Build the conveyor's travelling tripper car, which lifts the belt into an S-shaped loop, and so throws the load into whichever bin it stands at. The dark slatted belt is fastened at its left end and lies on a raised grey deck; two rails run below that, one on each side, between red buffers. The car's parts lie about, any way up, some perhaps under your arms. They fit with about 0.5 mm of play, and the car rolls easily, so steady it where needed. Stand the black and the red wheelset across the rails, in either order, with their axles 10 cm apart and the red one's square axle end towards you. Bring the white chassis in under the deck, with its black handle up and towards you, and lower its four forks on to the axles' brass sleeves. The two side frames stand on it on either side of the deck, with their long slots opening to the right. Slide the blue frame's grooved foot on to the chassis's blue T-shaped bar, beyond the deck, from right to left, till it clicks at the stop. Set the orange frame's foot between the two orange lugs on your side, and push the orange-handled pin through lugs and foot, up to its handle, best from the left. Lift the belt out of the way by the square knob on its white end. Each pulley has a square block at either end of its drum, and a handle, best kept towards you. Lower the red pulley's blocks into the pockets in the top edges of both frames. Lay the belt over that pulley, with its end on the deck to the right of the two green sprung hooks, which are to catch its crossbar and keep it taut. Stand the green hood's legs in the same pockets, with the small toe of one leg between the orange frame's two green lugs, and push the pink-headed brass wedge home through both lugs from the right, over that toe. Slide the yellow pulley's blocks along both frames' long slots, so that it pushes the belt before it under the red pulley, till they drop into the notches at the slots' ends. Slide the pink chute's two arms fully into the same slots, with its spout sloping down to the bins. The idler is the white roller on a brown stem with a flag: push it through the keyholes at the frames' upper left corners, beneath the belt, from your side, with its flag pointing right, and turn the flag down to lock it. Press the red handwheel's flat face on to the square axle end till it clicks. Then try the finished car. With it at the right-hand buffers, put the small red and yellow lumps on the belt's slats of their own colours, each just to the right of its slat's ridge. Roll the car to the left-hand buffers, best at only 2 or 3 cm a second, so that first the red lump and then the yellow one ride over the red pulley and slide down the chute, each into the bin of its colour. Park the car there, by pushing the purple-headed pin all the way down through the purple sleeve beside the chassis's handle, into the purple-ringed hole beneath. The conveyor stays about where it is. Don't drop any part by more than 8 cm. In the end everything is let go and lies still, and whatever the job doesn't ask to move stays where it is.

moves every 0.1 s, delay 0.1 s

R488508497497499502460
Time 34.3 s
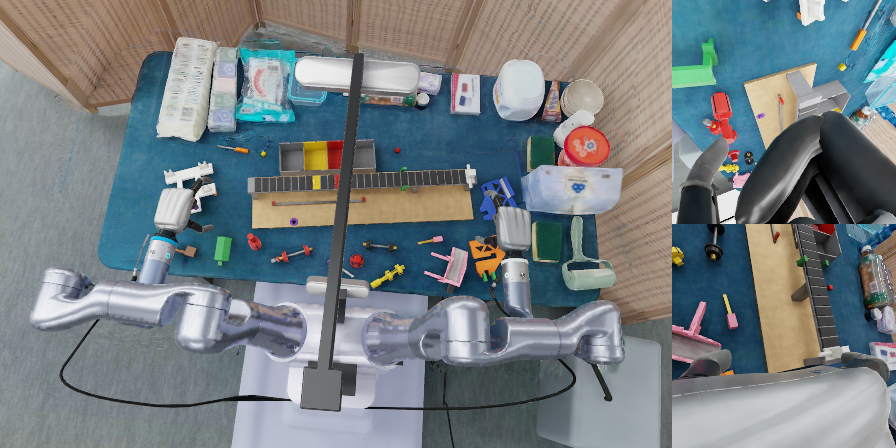C573 R599790344449573546514455588105e622720264 L426785350560574531498463593103e386711285

R475515493495499503460
R469518491494498504464
R469518491494498505481
R470519491493499505494
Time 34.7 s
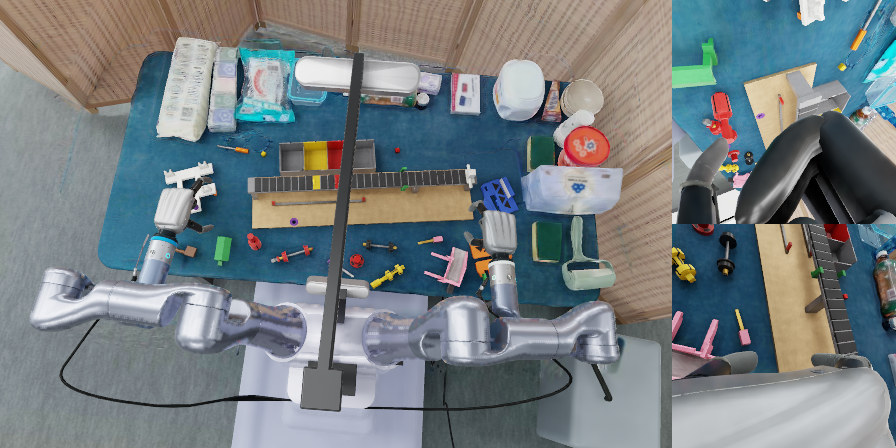C573 R590795341446574540514461591048e621724265 L426785350560574531498463593103e386711285

R469518492493499505500
R469518492494498505500
R469518492494498505500
R470518491493498504500
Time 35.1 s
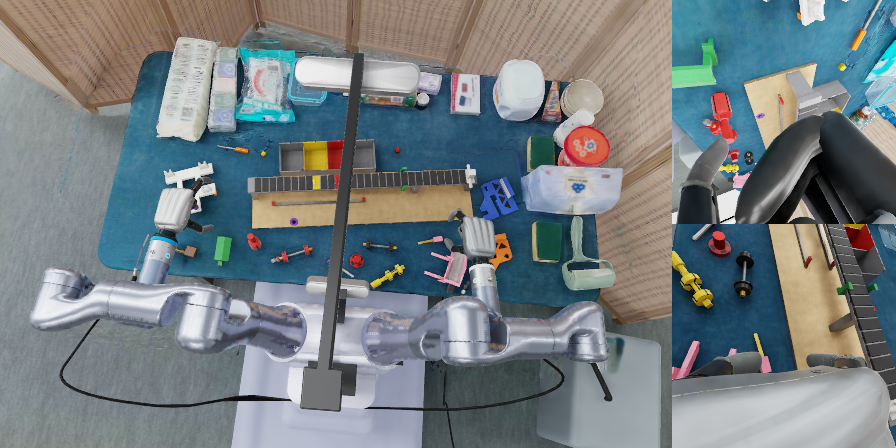C573 R578803338441574533514470594043e619730265 L426785350560574531498463593103e386711285

R469517492494498505500
R468518491494499505500
R469518491494498504500
R471517492494498505500
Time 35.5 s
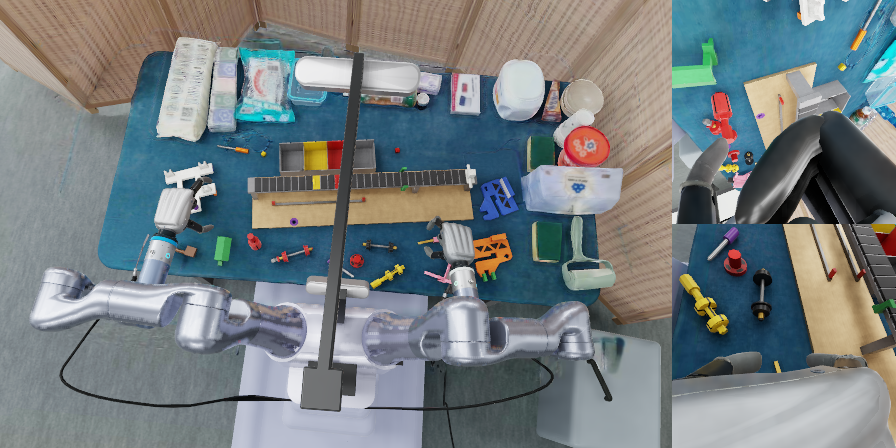C573 R564811334435572524514480597043e616737267 L426785350560574531498463593103e386711285

R474516493494499504500
R478514494495499503500
R482510496497499503500
R488508497498499501500
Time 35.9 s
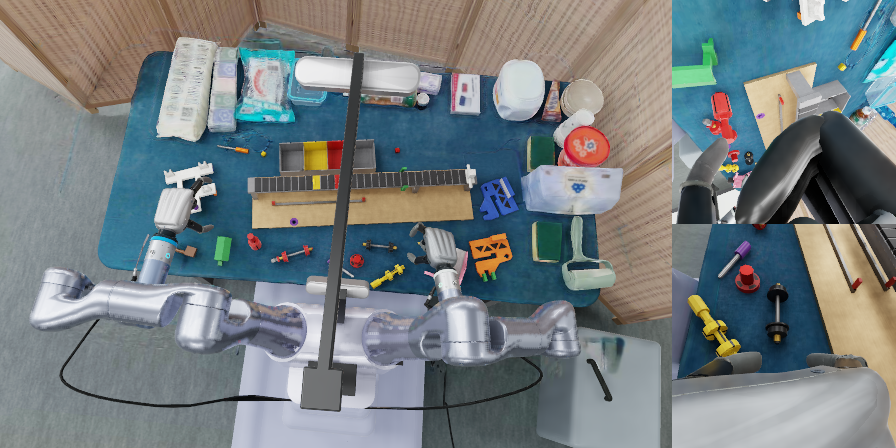C573 R556816332432571519513487598043e613742267 L426785350560574531498463593103e386711285

R490507498
R491507499
R492506500499500501500
R494506500
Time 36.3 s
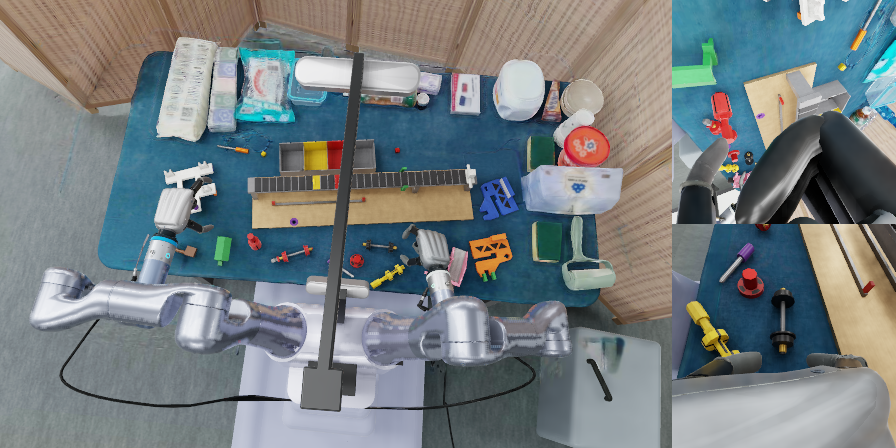C573 R552819332431571517513488598043e611745268 L426785350560574531498463593103e386711285

R494505501
R494505501
R494505501
R497503501
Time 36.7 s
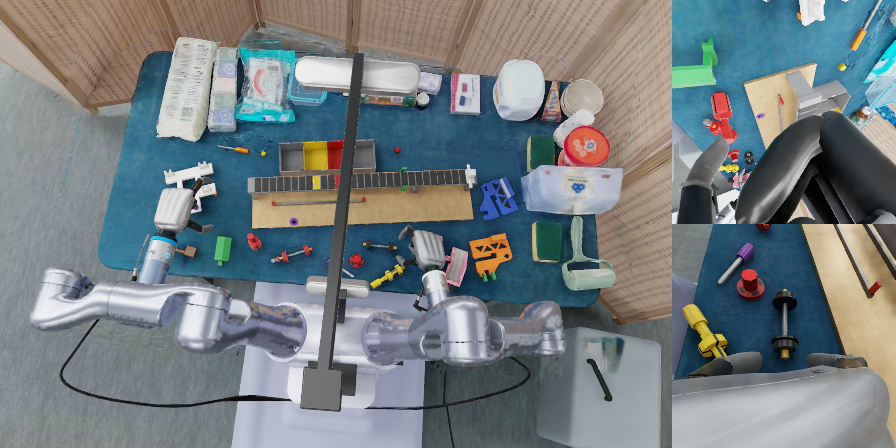C573 R549821332431570517513489599043e609748268 L426785350560574531498463593103e386711285

hold
hold
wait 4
R496504501
R493507501499499500500
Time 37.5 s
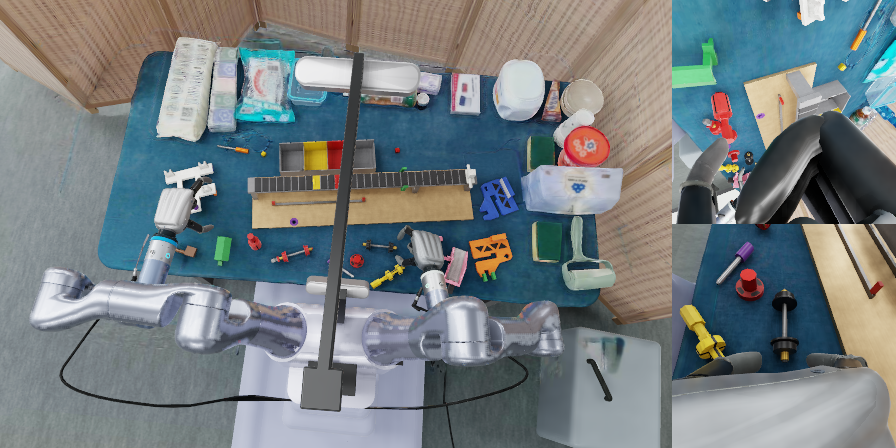C573 R549822332431570517513489599043e609749268 L426785350560574531498463593103e386711285

R493506501
R495504501
R494505501
R494505501
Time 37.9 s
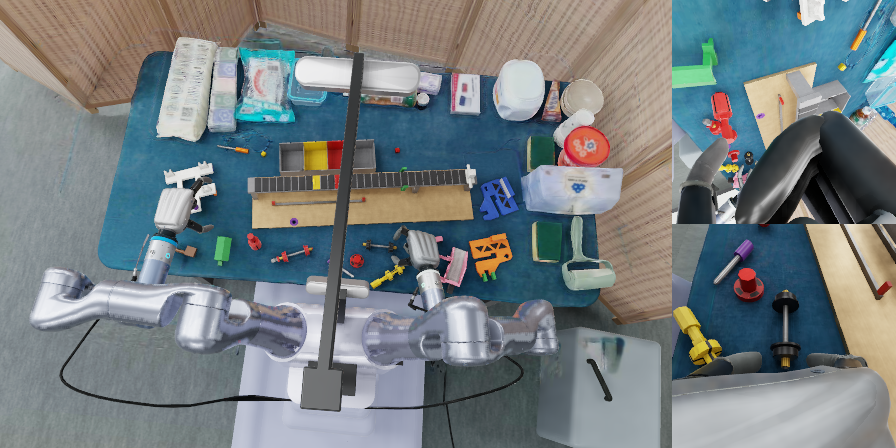C573 R546824332431571516512490599043e607751269 L426785350560574531498463593103e386711285

R495505501
R496503501500500500485
R497502501500500501485
R498501501500500501466
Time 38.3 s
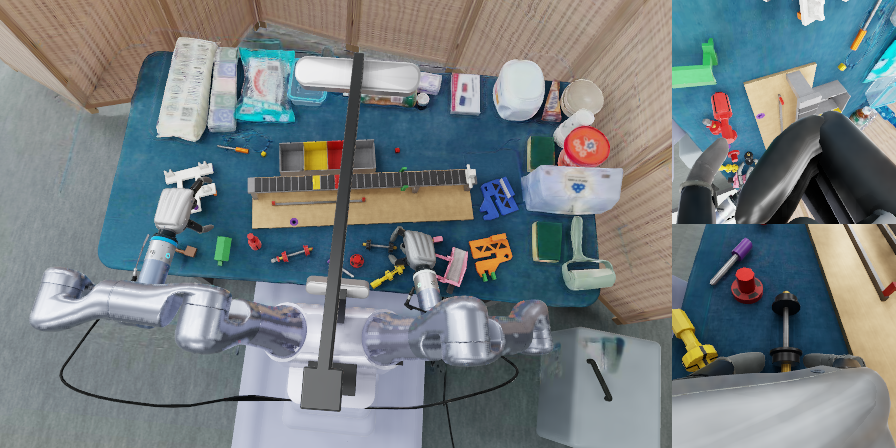C573 R545826333431570516512490599030e605752269 L426785350560574531498463593103e386711285

R499501500500500500472
R499500500500500500479
R500500500500500500479
R500500500500500500479
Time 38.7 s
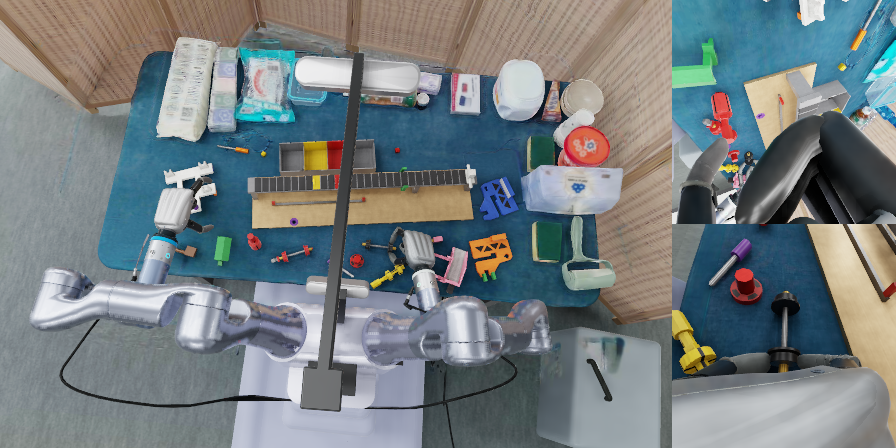C573 R544826333431570516512490599025e605752270 L426785350560574531498463593103e386711285

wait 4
R498486500500498500490 L509501496504506504460
R496472501501497500490 L519502492508511507460
R487472506503491501490 L522504490510513508460
R479480508504485501490 L520504490510513508467
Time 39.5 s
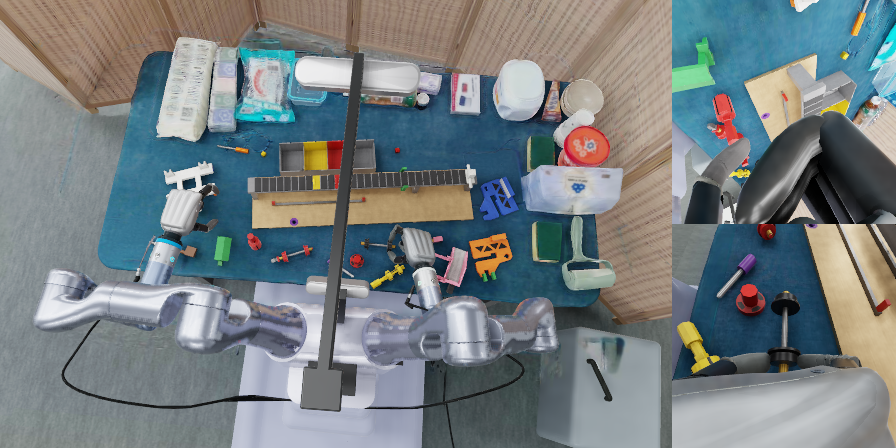C573 R542820333430570513508489599025e608749271 L431785349558576530511456589054e386714285

R474485508505481500490 L519503490510513508483
R475488508505480500490 L520503491510513508500
R476489509504481500490 L520503492510513508500
R477490509505481499490 L519503492510513508500
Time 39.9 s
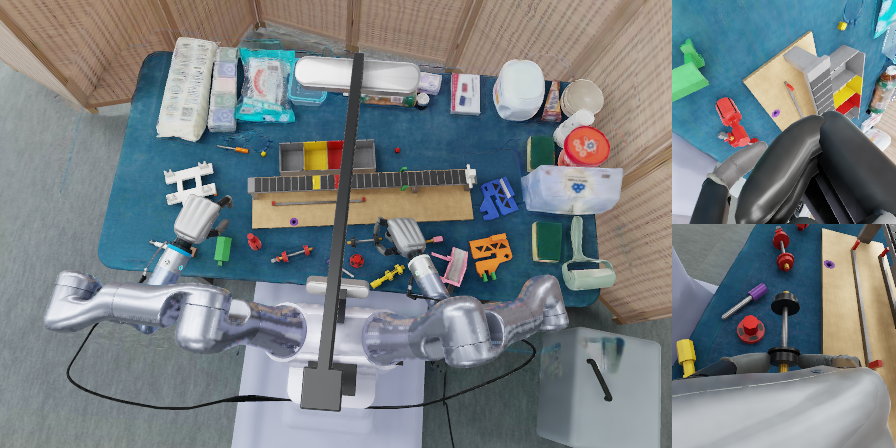C573 R532814336428569499483483597025e610743282 L439786345554578531533446578028e387720286

R476489508505481500490 L519502492510513508500
R477490508505481499490 L519502492510514509500
R477490508505480499490 L519502492510514509500
R477490508505480500490 L518503492509513508500
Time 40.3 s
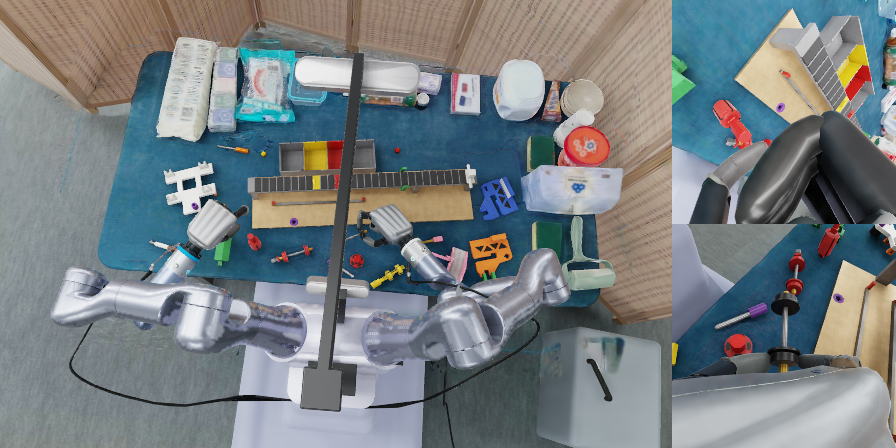C573 R522809340430569484457477588025e609736294 L447787341550580533554441561028e388723289

R477490508505481499490 L518503492509513508500
R477490508506481499490 L518502492510514508500
R476490509506481499490 L519502492510514508500
R477491509506480499490 L519503492510514509500
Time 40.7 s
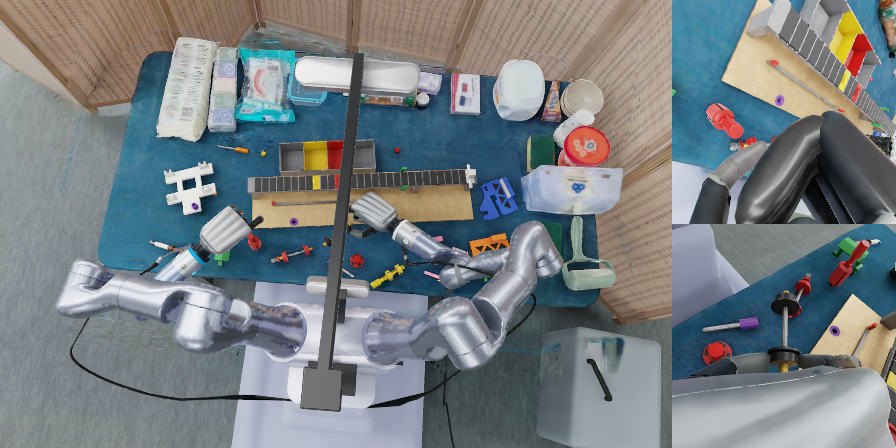C573 R511804344437570468434471569025e602729308 L455788338547581536573442537028e389724293

R477490508505480499490 L518504492509514509500
R477491508506481499490 L518503492509513508500
R475490508506481500490 L518503492510513509500
R474490507506480500490 L519503492510514509500
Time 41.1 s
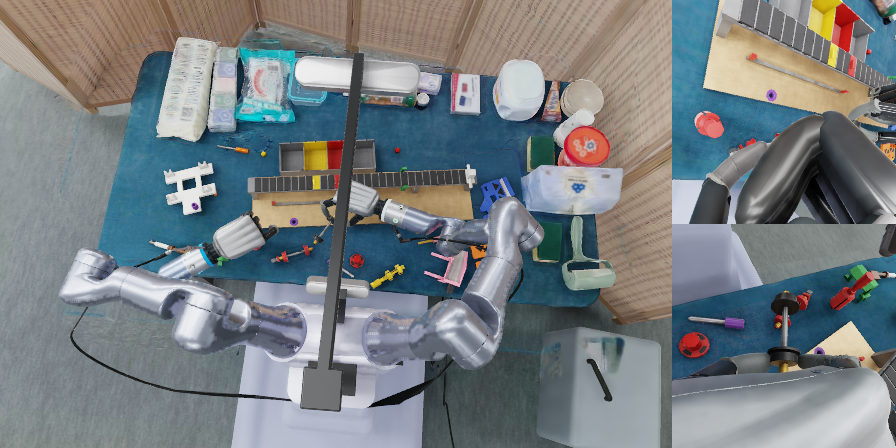C573 R503801347445572458419468550025e592724318 L462789335544581538583447517028e391724298

R484494504504488500490 L519502492509514509500
R495499500502496500490 L519502492509513508500
R501502498 L519502491510513508500
L520503492510514509500
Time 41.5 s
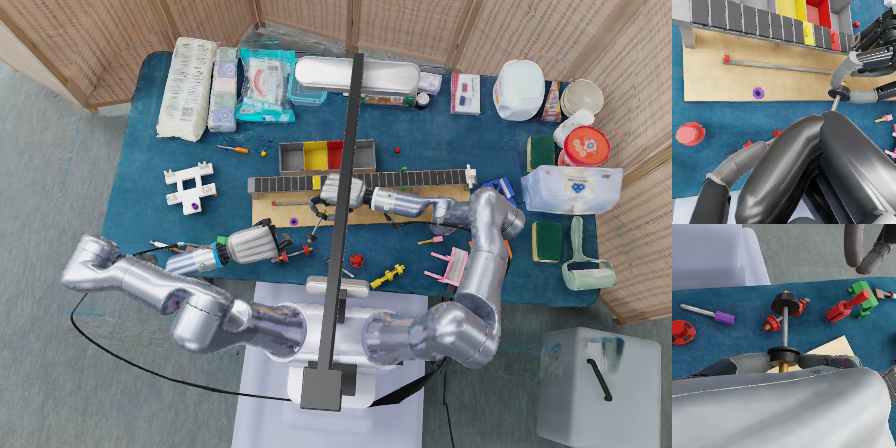C573 R497799349451574454413466537025e584723322 L470790331542581542590457493028e393721304

L521502492510514509500
L521502492510514508500
L520503492509513508500
L518503494508510507500
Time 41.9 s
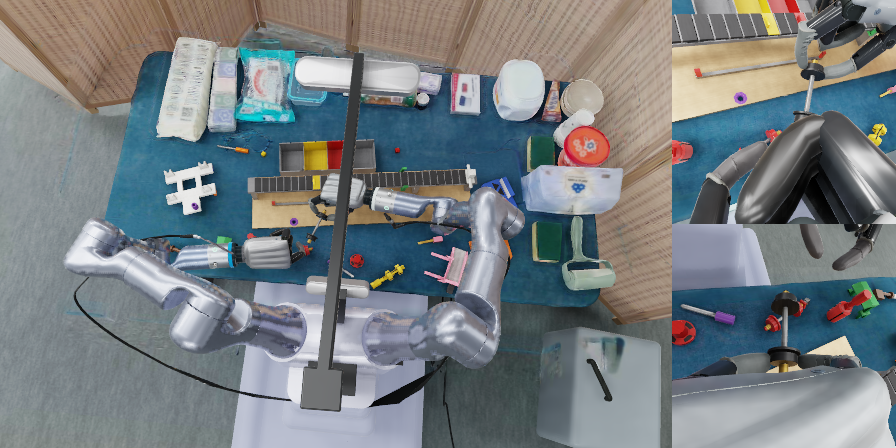C573 R497799348451574454413466537025e584723322 L478791328540580545591471469028e395717310

L515502495506508505500
L511504499504505503500
L508505503502503502500
L506506503
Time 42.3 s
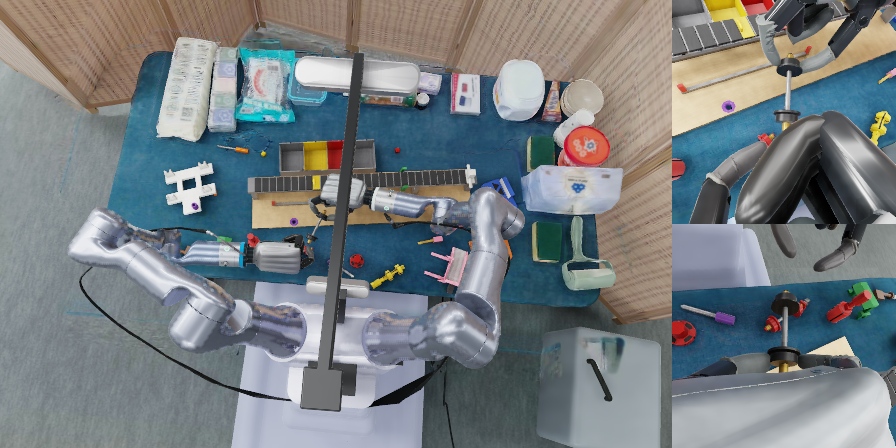C573 R497799348451574454413466537025e584723322 L483792326540579547589480459028e398715314

L505506503501501501500
L505506502502502501500
L505505503
L505505503
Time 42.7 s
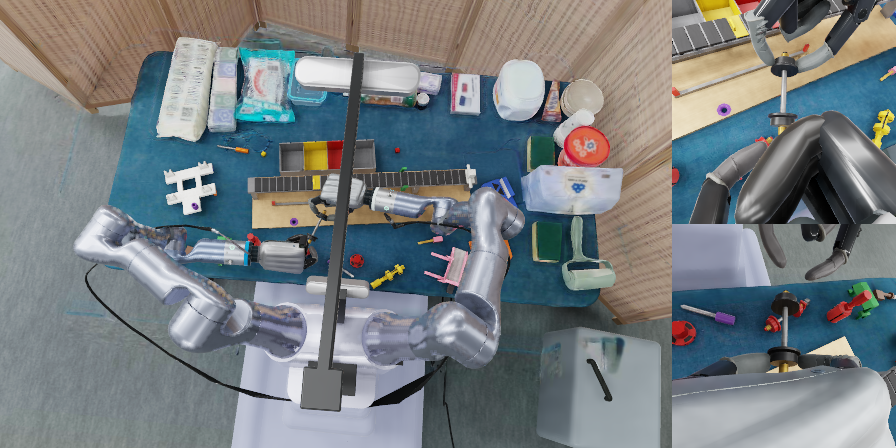C573 R497799348451574454413466537025e584723322 L485795327540578548588482456028e399717316

L503503502
L502501501
hold
hold
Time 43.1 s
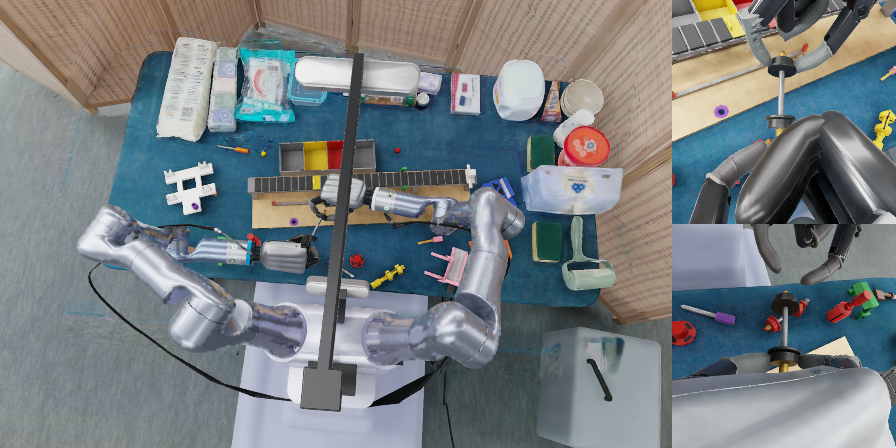C573 R497799348451574454413466537025e584723322 L486796327540578548588482456028e400718316

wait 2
L501504504500502501500
L502508506500503501500
L502507505
L501505503500502500500
L501505503
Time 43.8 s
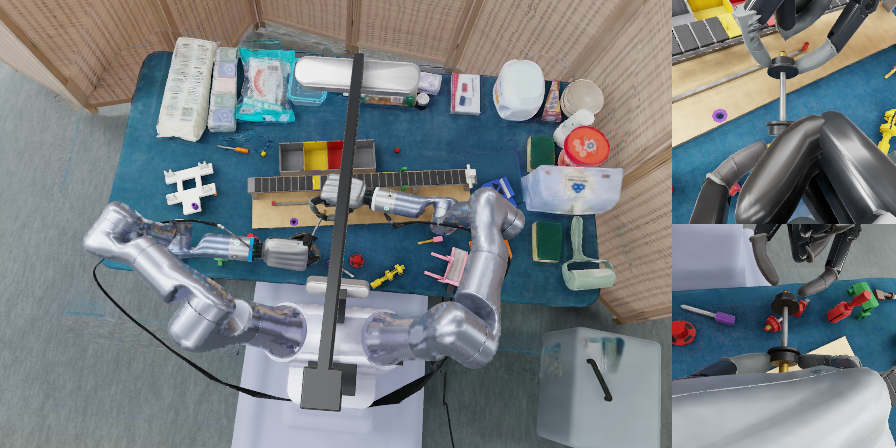C573 R497799348451574454413466537025e584723322 L487798329540579547587483454028e402720318

L501506504501502501500
L501506503
L501503502
L501502501499501500485
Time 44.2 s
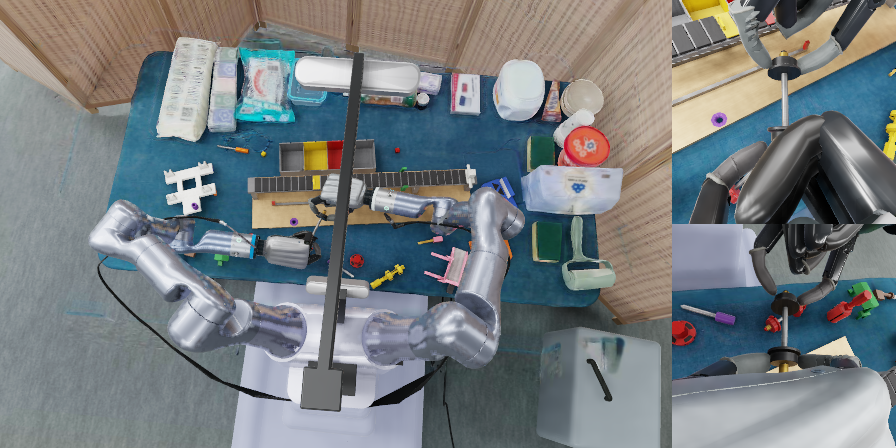C573 R497799348451574454413466537025e584723322 L487800331540579547586484452028e404721320

L502503501499501500485
L501502501500501500483
L500501500500500500489
hold
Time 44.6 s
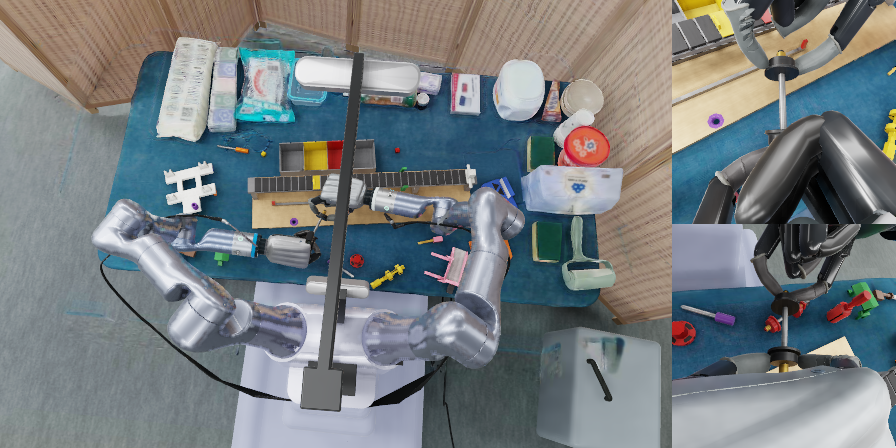C573 R497799348451574454413466537025e584723322 L488801331541579545586484451008e404722320

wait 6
R500500500500500499514
R500500500500500499510
R500500500501500500507
hold
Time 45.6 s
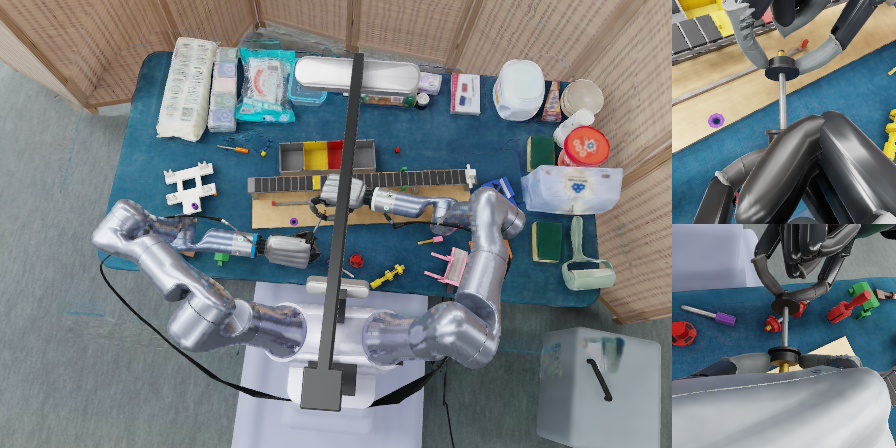C573 R497799348452574454413467537026e584723323 L488801331541579546586484451008e404722320

hold
hold
R501499500500500500514
R501498501500500500514
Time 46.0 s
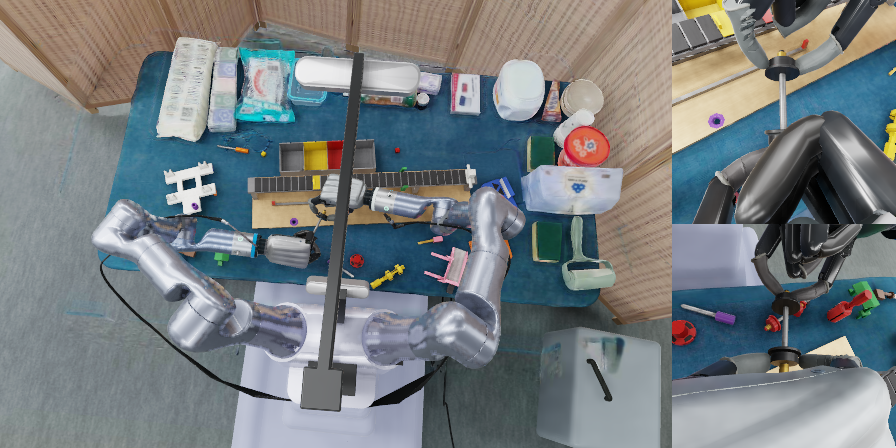C573 R497799348452574454413466537028e585723322 L488801332541579546586484452008e404722320

R508490506500501500509
R514482511500501500505
R525485508501505500500 L495504502500496503496
R533491501502509499500 L489509505500491507496
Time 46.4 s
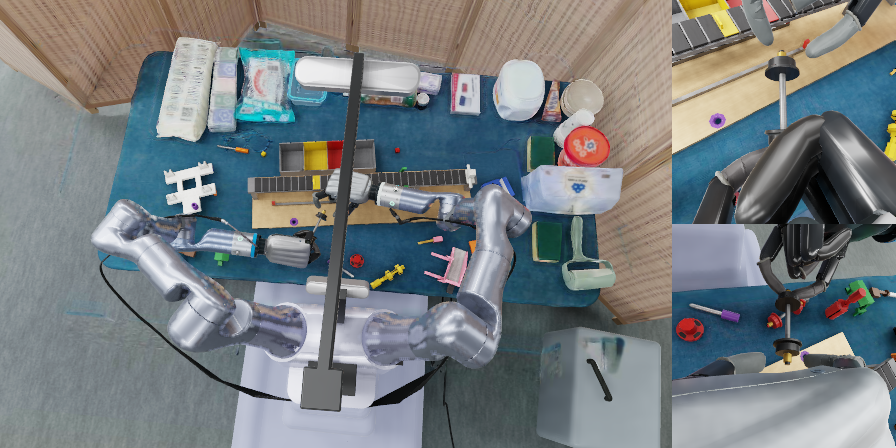C573 R502794351451575455414466538037e588719322 L487802332539579546587485453008e404722320

R534494498500511499500 L487510506500490508496
R534494499500512500500 L489509506499491507496
R535495498501513500500 L489509507499490508496
R536497497501513499500 L489509507500490508496
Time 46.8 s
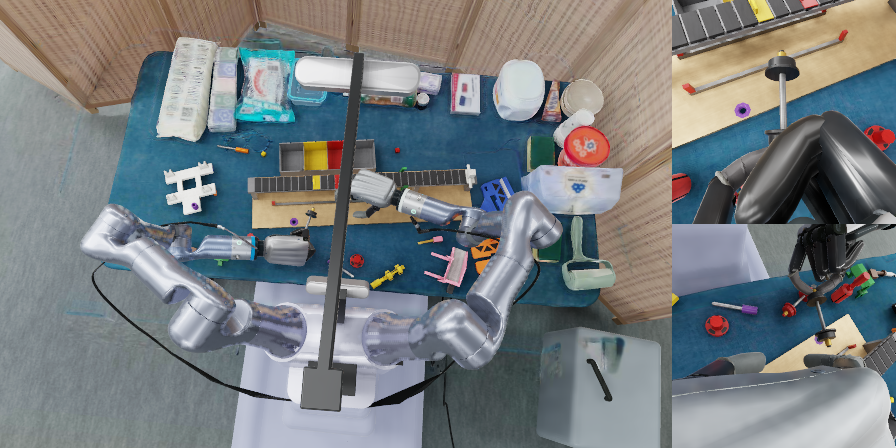C573 R515792350446576465420466550037e599715315 L482806334523583550594495465008e400719316

R535496497501513500500 L489510506500490508496
R536496498501514500500 L488510506500490508496
R535496498501513500500 L489509506499490507496
R534495497502513500500 L489509507499490508496
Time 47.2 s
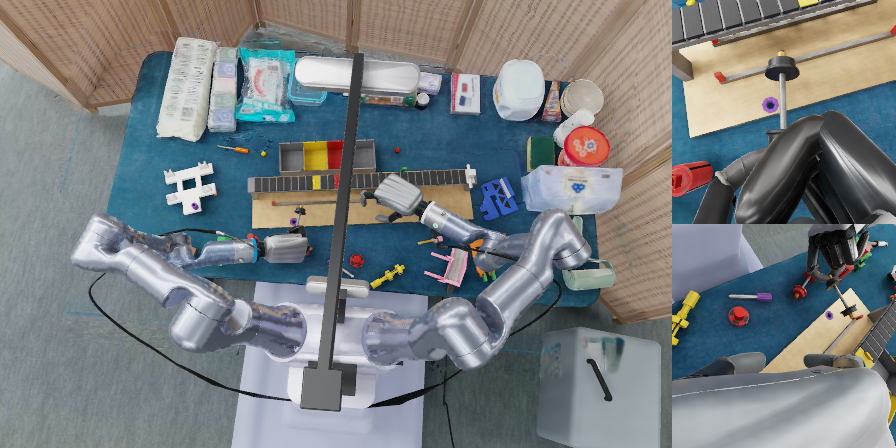C573 R532791348441577478432466565037e610712304 L476811338503585552598508481008e396719310

R534496497502513499500 L489509507500490508496
R532497497501512500500 L491508506500491507496
R520498498500508500500 L496505503499494503496
R516498498500506500500 L498503503499495502496
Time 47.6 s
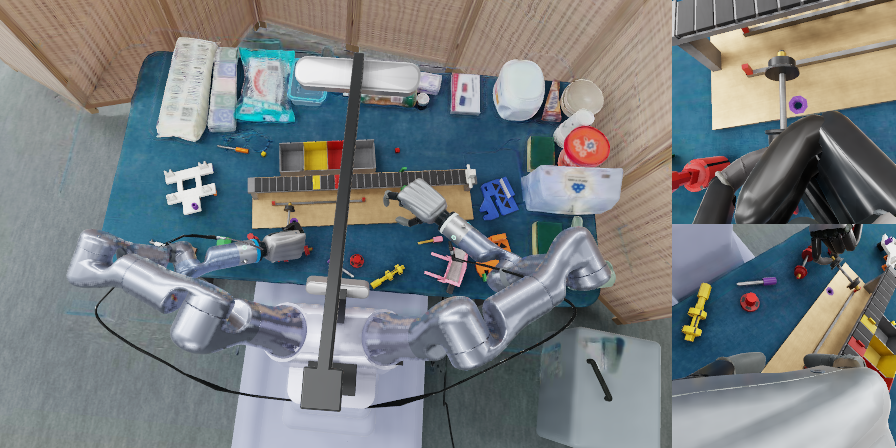C573 R543790347439578489442465574037e615711295 L472815340488585552598518493008e393721304

R516498499501506500500 L496504504500496503496
R517499499501506499500 L497504503500496503496
R513499499500505500500 L498502503500496503496
R511499499501504500500 L499501502500496502496
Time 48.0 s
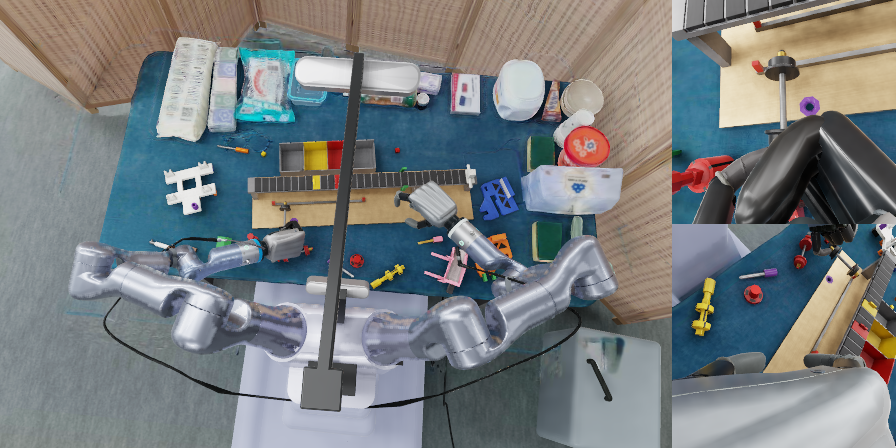C573 R548789347439579494447465577037e617711292 L469817341482584551597523498008e391724299

R509499499501504499500 L499501502
R508499499500503500500 L499501502500498501496e499507491
R508499500500503500500 L499501503500498501496
R509499500501503499500 L500501502499497501496
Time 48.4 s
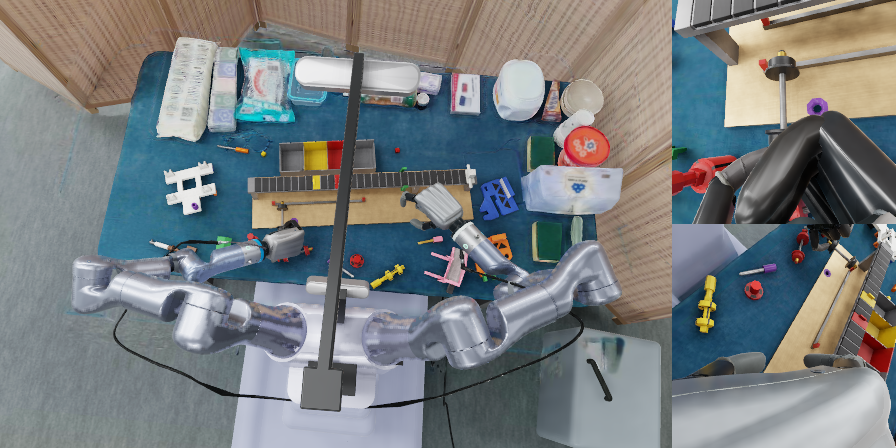C573 R552789346439579498451464579037e618710289 L468818342477584550597525502008e390728293

R507499500500503500500 L500500502e499512482
R504500500
L501498502
L501499502
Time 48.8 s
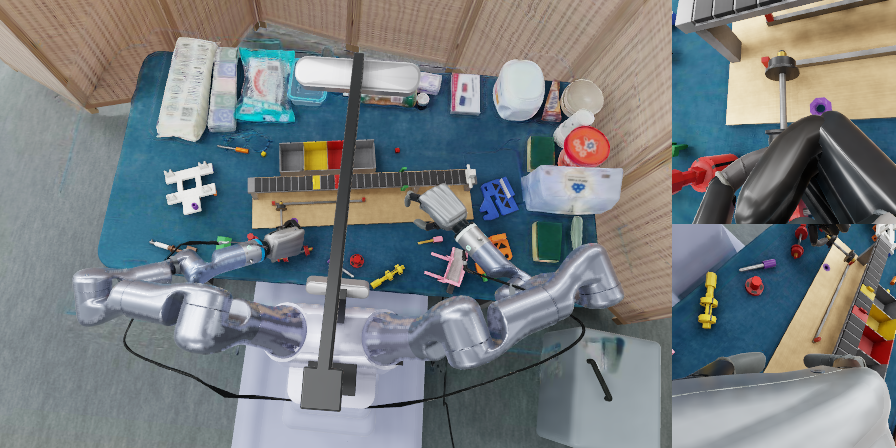C573 R554789346439579499452464580037e619710288 L468818342475583549596527503008e390730289

L501499501
hold
hold
hold
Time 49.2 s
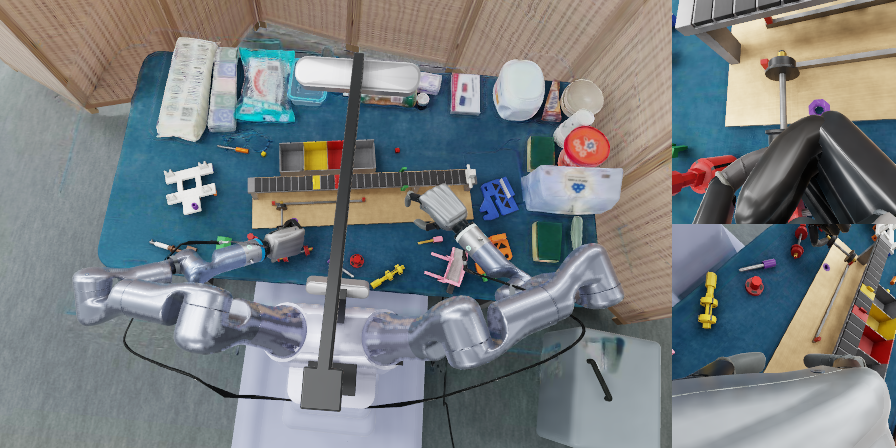C573 R554789346439579499453464580037e619710288 L468818342476583550596526503008e390730291

L499500511
L499501522
L498500528
L498501527
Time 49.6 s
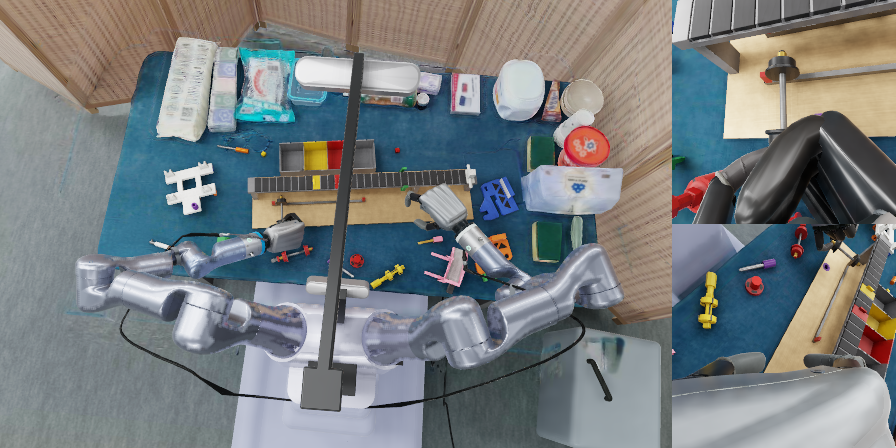C573 R554789346439579499453464580037e619710288 L468818347476584549597526504008e391728297

L498502527
L498502525
L498501516
L499502513
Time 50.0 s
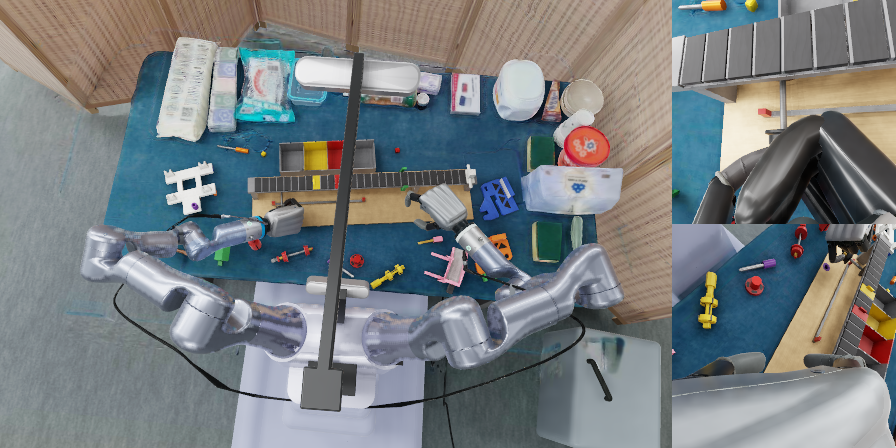C573 R554789346439579499453464580037e619710288 L467819357476584549597526504008e396723309

L500503512
L500502513
L500501509
L500501508
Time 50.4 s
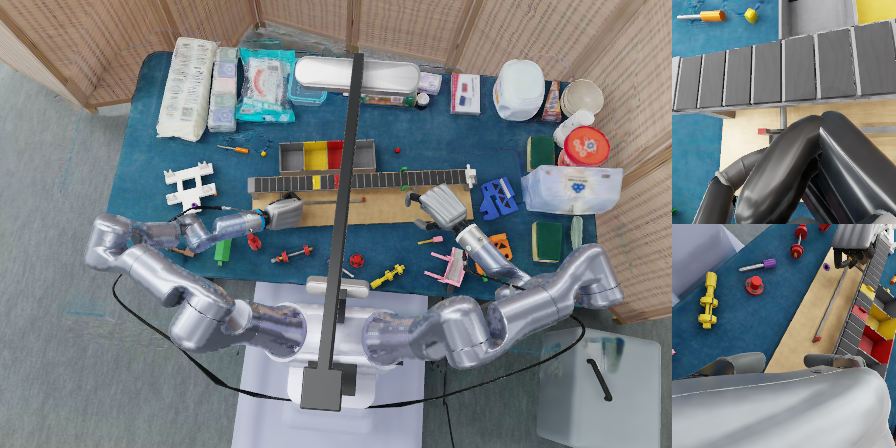C573 R554789346439579499453464580037e619710288 L467820362476584549596526503008e398722313

L501501505
L501503502
L501506500
L501507501
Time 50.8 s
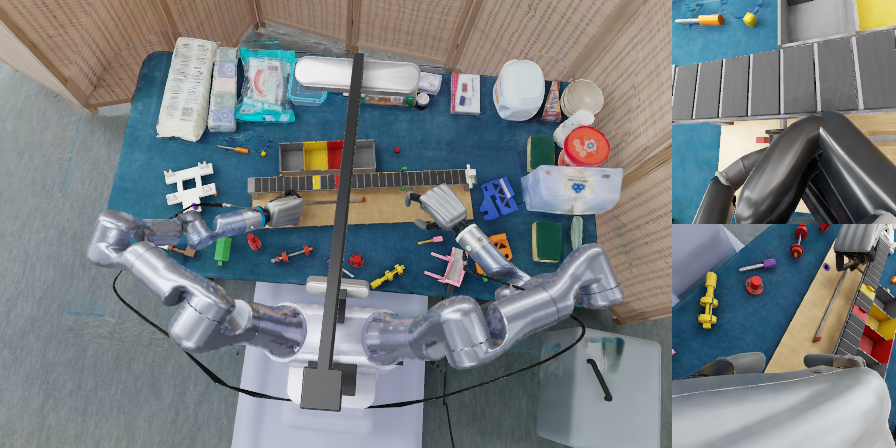C573 R554789346439579499453464580037e619710288 L467821363476583550596526503008e400722315

L501505501
L501502500
hold
hold
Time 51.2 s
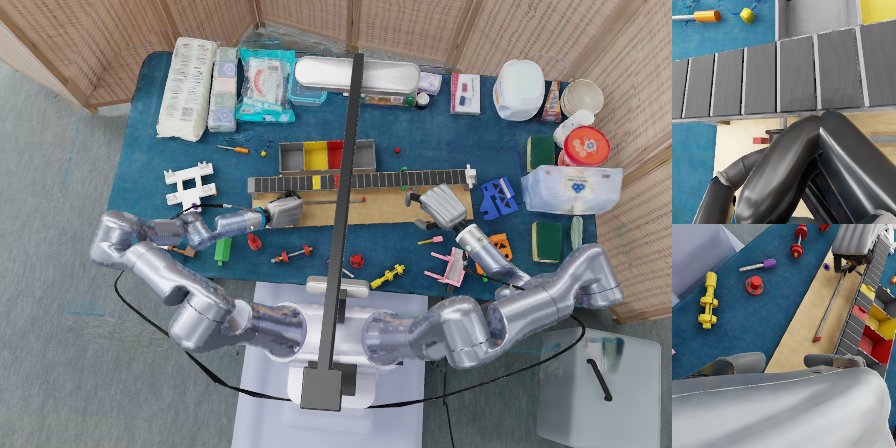C573 R554789346439579499453464580037e619710288 L467822364476583550596526503008e400724315

hold
L501501500
L501502500
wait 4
L500501500
L500502500
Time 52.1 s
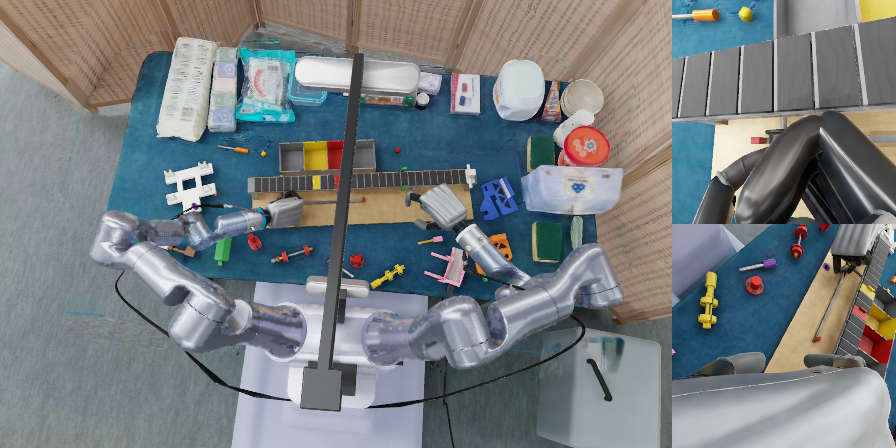C573 R554789346439579499453464580037e619710288 L467823364476583550596526503008e400724315

hold
hold
hold
hold
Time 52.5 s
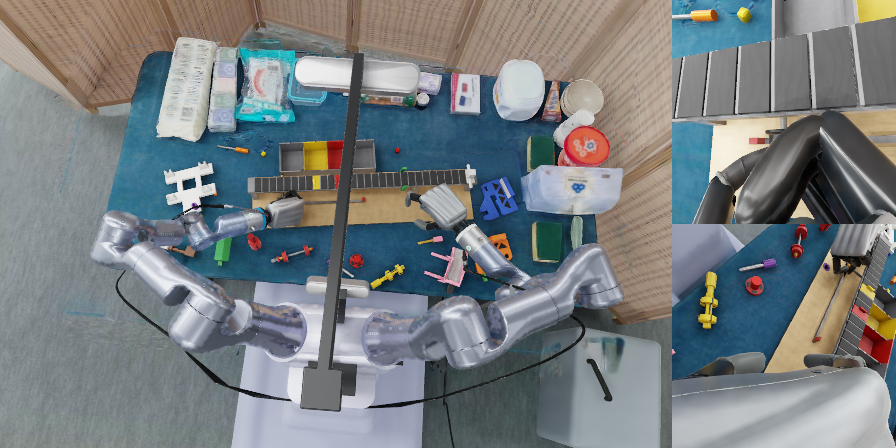C573 R554789346439579499453464580037e619710288 L467823364476583550597526503008e401724315

hold
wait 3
L499501500499500501514
L499500500499500501511
L499499499500500501519
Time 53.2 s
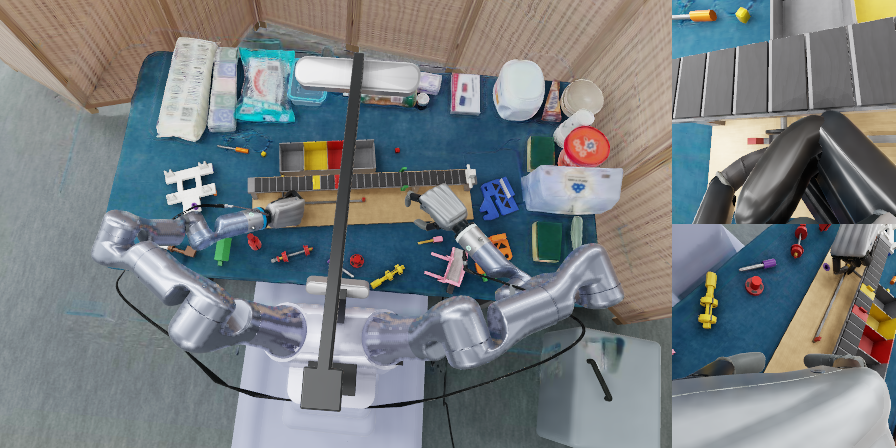C573 R554789346439579499453464580037e619710288 L467823364476583549596526503009e401724315

L501496498501500500515
L505487492500501499509
L507478486
L508480477498507500500
